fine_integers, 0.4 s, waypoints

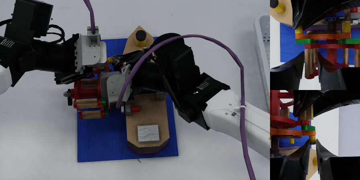R 352 49 155, 33 86 -38, 67 7 74, 12. L 334 103 152, 18 -75 -64, -98 -8 -18, 24. Camera 4 4 860, 37 0 -93, 2 -100 1
35191,4905,15535,-12090,-21776,-16504,1236,33434,10270,15187,17656,-17629,10007,2396

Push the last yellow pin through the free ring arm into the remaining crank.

35024,4279,15936,-12033,-21744,-16528,2530,33431,10275,15186,17654,-17630,10012,2351
